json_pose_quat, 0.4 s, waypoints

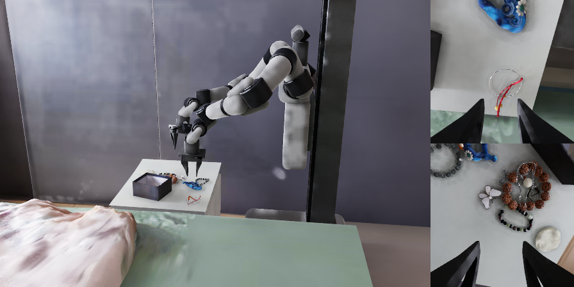R 467 20 131, 9 27 -96, 87 44 21, 42. L 375 217 102, 2 -1 -100, -99 -10 -1, 32. Camera 35 1853 833, 14 -93 -34, -99 -15 0
{"right": {"position": [0.467, 0.020, 0.131], "rotation": [0.030, -0.510, -0.848, -0.139], "gripper": 0.042}, "left": {"position": [0.375, 0.217, 0.102], "rotation": [0.002, -0.742, 0.670, -0.008], "gripper": 0.032}}

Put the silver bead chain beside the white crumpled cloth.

{"right": {"position": [0.508, 0.113, 0.069], "rotation": [0.037, -0.473, -0.876, -0.081], "gripper": 0.016}, "left": {"rotation": [0.002, -0.743, 0.669, -0.008], "gripper": 0.033}}
